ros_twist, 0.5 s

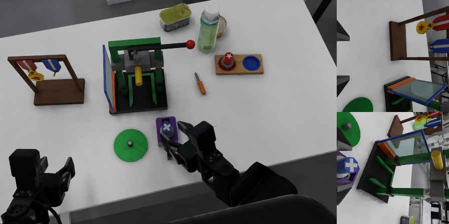R 424 -26 78, 78 45 -43, 47 -88 -8, 49. L 376 265 117, 75 -13 -65, -17 -99 0, 53. Camera 136 32 900, 39 -6 -92, -16 -99 0

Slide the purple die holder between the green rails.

right_twist: {linear: {x: -0.025, y: -0.015, z: 0.014}, angular: {x: 0.00, y: 0.00, z: 0.00}}
right_gripper: {position: 0.050}
left_twist: {linear: {x: 0.000, y: 0.000, z: 0.000}, angular: {x: 0.00, y: 0.00, z: 0.00}}
left_gripper: {position: 0.054}
